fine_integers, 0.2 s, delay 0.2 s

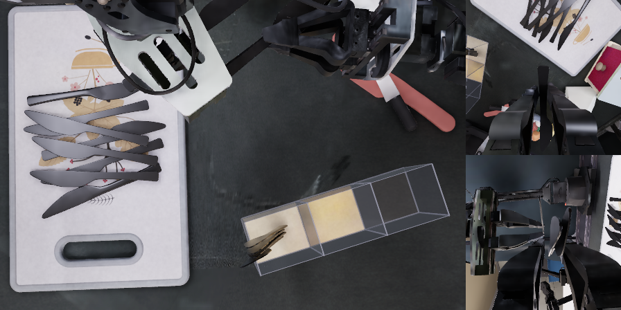R 30 -50 222, 12 99 0, -1 0 -100, 13. L -1 60 239, 1 -1 -100, 78 62 0, 10. Camera -116 -2 709, 7 -2 -100, 0 -100 2
2960,-4965,22226,-15656,1052,-901,1259,-100,6023,23856,13618,28194,-120,993

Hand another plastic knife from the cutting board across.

2959,-4963,22217,-15660,1059,-893,3360,-177,1200,23542,13621,28238,9,280
